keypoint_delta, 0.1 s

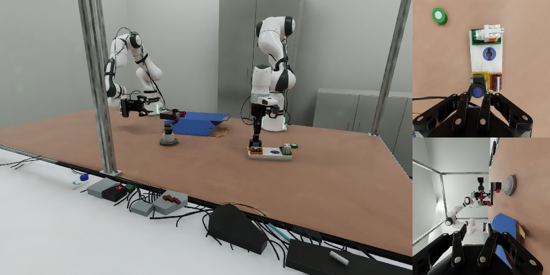R -356 309 1536, 93 -2 -36, 1 100 -1, 60. L 258 393 1175, -2 100 0, -13 0 -99, 33. Camera 487, 0 32 95, 100 0 0

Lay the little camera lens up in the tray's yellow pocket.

R500500500500504500499495500 L499511499506499532498499467
